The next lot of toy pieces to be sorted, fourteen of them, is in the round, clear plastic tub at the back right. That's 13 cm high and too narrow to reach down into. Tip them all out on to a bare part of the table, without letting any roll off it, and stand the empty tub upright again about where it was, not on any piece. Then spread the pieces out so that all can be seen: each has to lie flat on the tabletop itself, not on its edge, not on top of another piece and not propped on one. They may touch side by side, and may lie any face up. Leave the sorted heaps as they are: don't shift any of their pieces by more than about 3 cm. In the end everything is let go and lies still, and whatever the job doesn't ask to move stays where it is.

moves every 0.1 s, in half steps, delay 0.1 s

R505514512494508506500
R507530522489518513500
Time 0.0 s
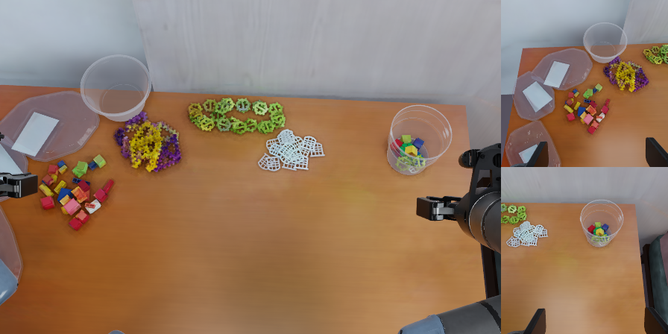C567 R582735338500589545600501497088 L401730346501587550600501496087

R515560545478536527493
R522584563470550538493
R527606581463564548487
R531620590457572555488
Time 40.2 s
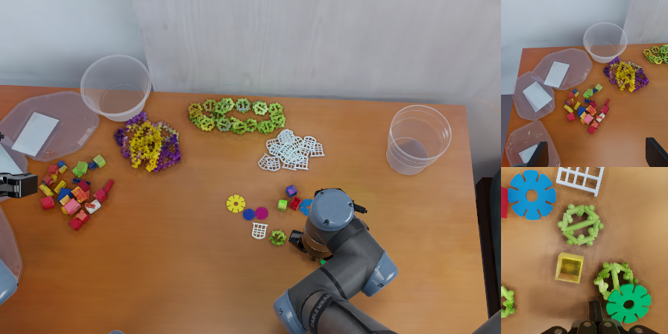C567 R539836341500600500593500462001 L401730346501587550600501496087

R577500472
R580500469
R581500471
R579498472
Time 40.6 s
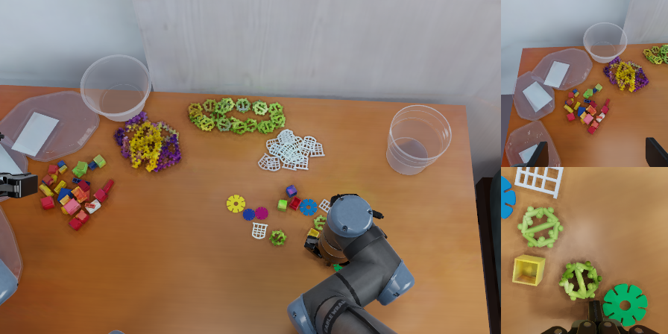C567 R547836338500600500593500462001 L401730346501587550600501496087

R555480479
R533460486
R510438495500522500500
R492422504500542500500
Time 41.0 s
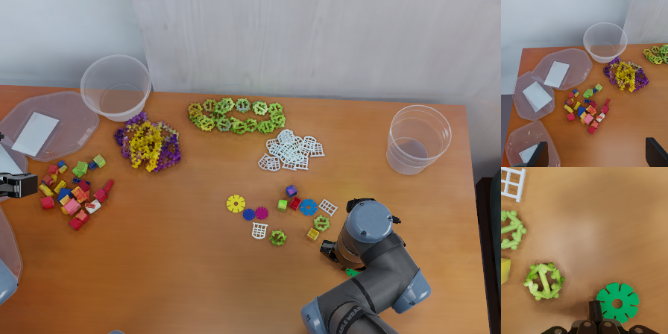C567 R553834336500600500592500462001 L401730346501587550600501496087

R481420511500568500500
R475424515500588500500
R471430516500600500500
R471434518500608500500
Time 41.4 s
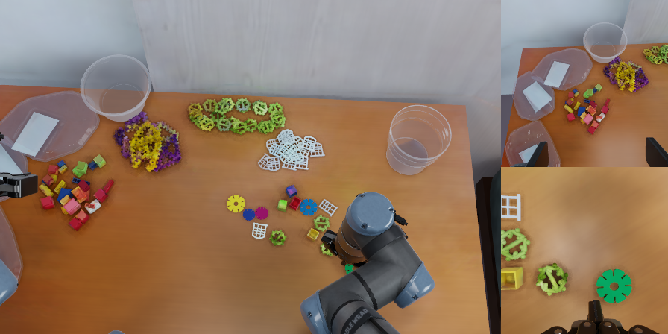C567 R550823337500600500574500432001 L401730346501587550600501496087

R469438518500610500500
R469438518500612500500
R469440518500610500500
R471442518500608500500
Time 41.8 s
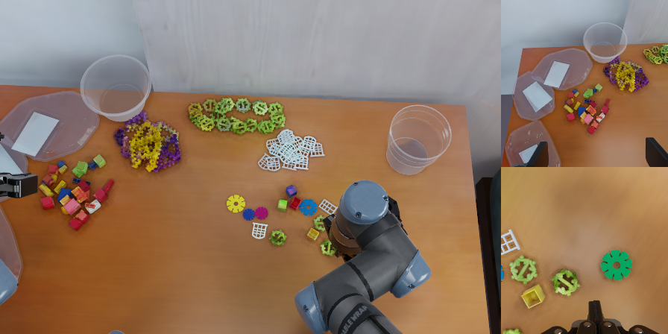C567 R546816340500600500535500406001 L401730346501587550600501496087

R475450513500594500500
R479458511500578500500
R484470507500554500500
R490482505500534500500
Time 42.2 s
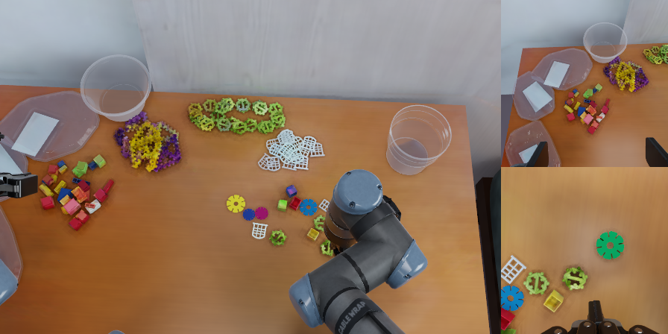C567 R544811341500600499502499400001 L401730346501587550600501496087

R494488502500518500500
R498494500500508500500
R500496500
hold
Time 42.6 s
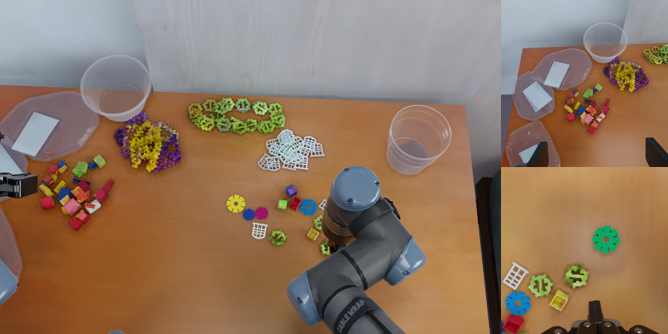C567 R543810341500600499496499400001 L401730346501587550600501496087

hold
hold
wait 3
R516488505500500500514
R533474510500500500510
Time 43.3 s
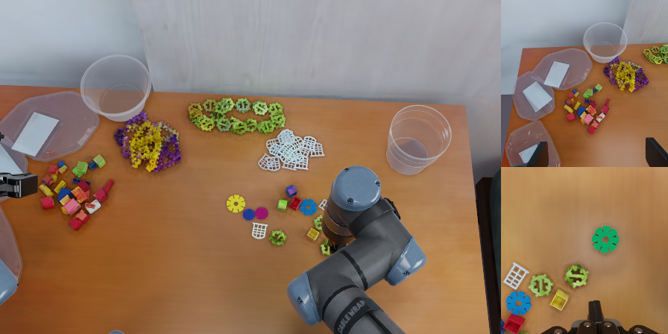C567 R544810342500600499496500400001 L401730346501587550600501496087

R565448520500500500532
R592426527500500500532
R618406533500500500540
R634394539500500500540
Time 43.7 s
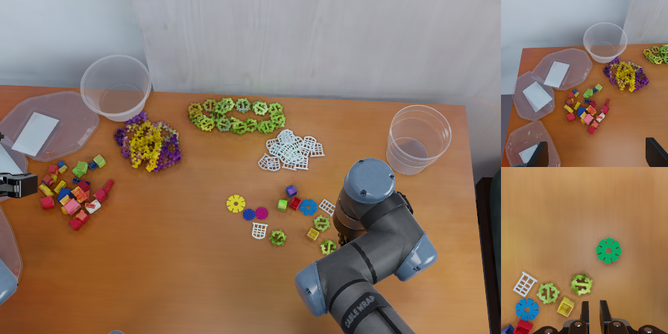C567 R551803344500600499496499400020 L401730346501587550600501496087

R640390540500500500540
R640390540500500500540
R622404533500500500540
R604420528500500500538
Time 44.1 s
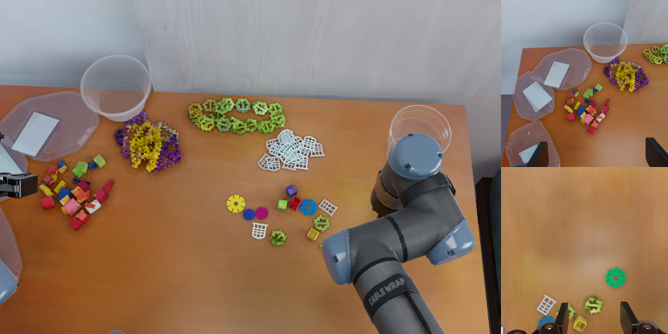C567 R570789350500600500496500400061 L401730346501587550600501496087

R571446518500500500532
R545468512500500500522
R524484507500500500511
R512492503
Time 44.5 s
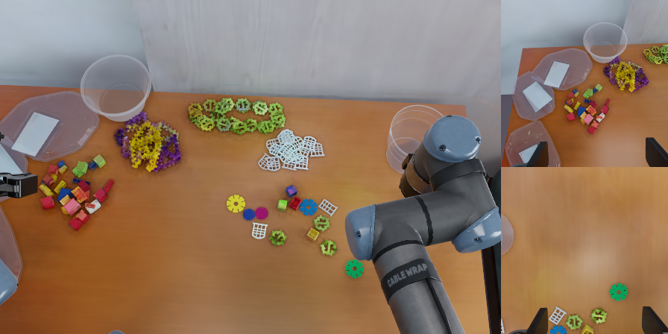C567 R576784351500600500496500400088 L401730346501587550600501496087

R506498502
hold
hold
hold
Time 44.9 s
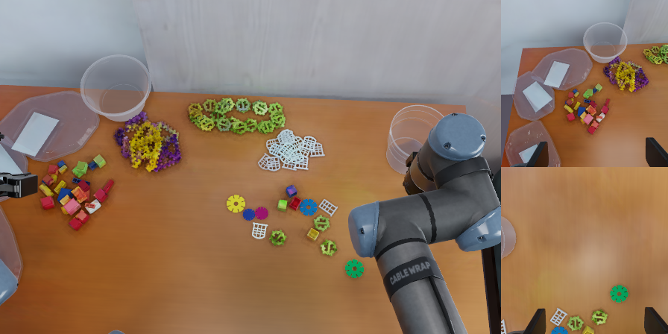C567 R577783351500600500496500400088 L401730346501587550600501496087

hold
hold
hold
hold
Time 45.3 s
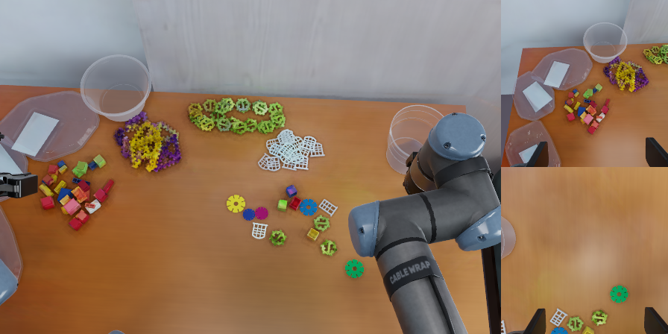C567 R577783351500600500496500400088 L401730346501587550600501496087

hold
hold
hold
hold
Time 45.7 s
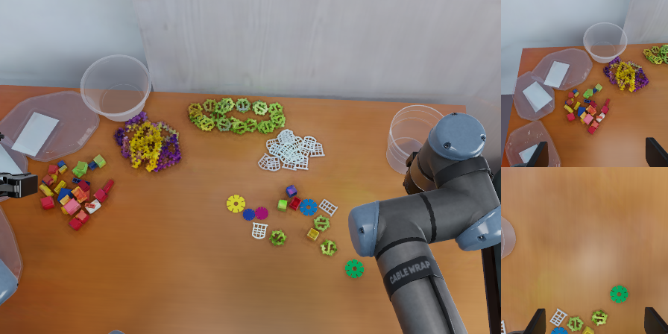C567 R577783351500600500496500400088 L401730346501587550600501496087

hold
hold
hold
hold
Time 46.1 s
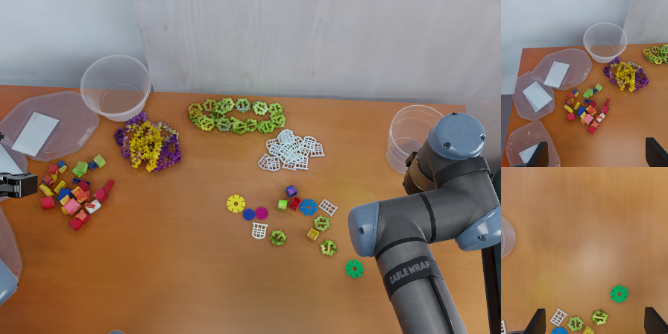C567 R577783351500600500496500400088 L401730346501587550600501496087

done
